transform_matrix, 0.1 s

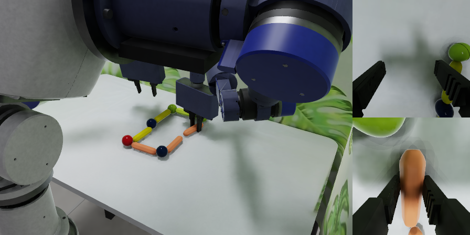R 518 -49 15, 0 0 -100, -28 -96 0, 21. L 555 163 79, 25 2 -97, 8 -100 0, 53. Camera -346 -452 622, 75 41 -52, 48 -88 0
right matrix: 0.960 -0.281 -0.002 0.518 -0.281 -0.960 -0.003 -0.049 -0.001 0.004 -1.000 0.015; gripper: 0.021
left matrix: 0.964 0.082 0.252 0.555 0.080 -0.997 0.019 0.163 0.253 0.001 -0.968 0.079; gripper: 0.053

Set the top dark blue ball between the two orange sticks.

right matrix: 0.960 -0.281 -0.002 0.518 -0.281 -0.960 -0.003 -0.049 -0.001 0.004 -1.000 0.020; gripper: 0.013
left matrix: 0.965 0.074 0.253 0.557 0.072 -0.997 0.016 0.162 0.253 0.003 -0.967 0.080; gripper: 0.054
